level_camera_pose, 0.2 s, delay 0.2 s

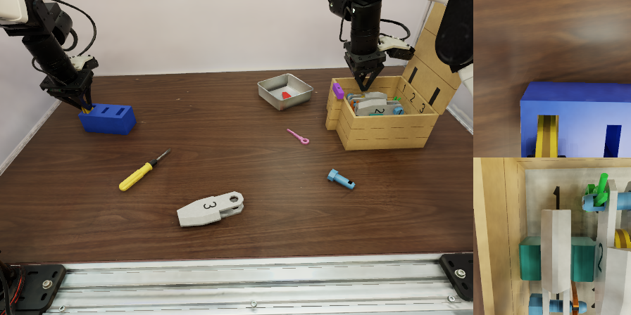R 298 357 676, 20 98 6, 2 6 -100, 31. L -393 382 647, 5 97 24, 99 -1 -16, 11. Camera 454, -2 66 75, 100 3 0
R574589419520598506502506400031 L402596412505597524599499484011

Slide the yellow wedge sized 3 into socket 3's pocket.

R565571413500593536515536408055 L402583411505597524599499484000
